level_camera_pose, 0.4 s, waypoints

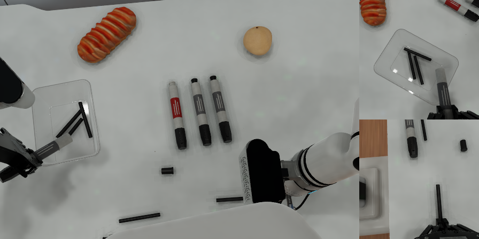R 137 744 141, -26 96 -2, -6 1 100, 6. L -250 663 191, 14 99 10, 69 -3 -72, 19. Camera 774, 0 93 37, 100 0 0
R534686285474596498494501600006 L438666298514599510569497428019

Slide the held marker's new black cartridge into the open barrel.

R514680297474596494478500597000 L455673294536592515545497411000
